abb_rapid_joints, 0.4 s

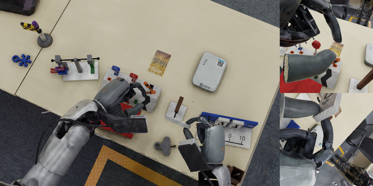R joints -7 0 30 -97 35 0 3, 375 -26 229, 3 87 -49, 82 26 51, 3, tips -22 156 33, -9 159 81, -19 121 31, -40 123 35, -59 115 34. L joints 1 -7 -9 -109 -46 -23 10, 388 117 197, 28 -64 -72, -96 -14 -25, 20, tips 45 -120 84, 40 -148 118, 16 -111 61, -1 -116 67, -23 -112 66. Camera 140 -5 1228, 25 13 -96, 47 -88 0
T_ROB_R: MoveAbsJ [-6.9,0.1,29.6,-96.6,34.7,-0.4,2.8], vmax, fine, tool0;
T_ROB_R: g_MoveTo 3.0;
T_ROB_R: Set_thumb [-22.2,156.2,33.2];
T_ROB_R: Set_index [-9.1,158.5,81.4];
T_ROB_R: Set_middle [-19.3,120.6,30.7];
T_ROB_R: Set_ring [-39.8,123.4,35.3];
T_ROB_R: Set_little [-58.9,115.4,34.4];
T_ROB_L: MoveAbsJ [1.3,-6.8,-9.1,-108.5,-46.4,-23.4,10.0], vmax, fine, tool0;
T_ROB_L: g_MoveTo 19.6;
T_ROB_L: Set_thumb [44.6,-120.5,83.8];
T_ROB_L: Set_index [40.2,-147.7,118.4];
T_ROB_L: Set_middle [16.2,-110.9,60.9];
T_ROB_L: Set_ring [-1.3,-115.7,67.3];
T_ROB_L: Set_little [-22.6,-112.4,66.1];

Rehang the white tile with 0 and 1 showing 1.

T_ROB_R: MoveAbsJ [-6.9,0.1,29.7,-96.6,34.6,-0.4,2.9], vmax, fine, tool0;
T_ROB_R: g_MoveTo 0.0;
T_ROB_R: Set_thumb [-22.9,156.2,33.2];
T_ROB_R: Set_index [-9.3,159.2,81.7];
T_ROB_R: Set_ring [-39.8,123.4,35.2];
T_ROB_L: MoveAbsJ [1.4,-5.7,-16.6,-104.3,-43.4,-14.1,8.6], vmax, fine, tool0;
T_ROB_L: g_MoveTo 24.4;
T_ROB_L: Set_thumb [44.6,-120.6,83.1];
T_ROB_L: Set_index [40.2,-147.5,118.3];
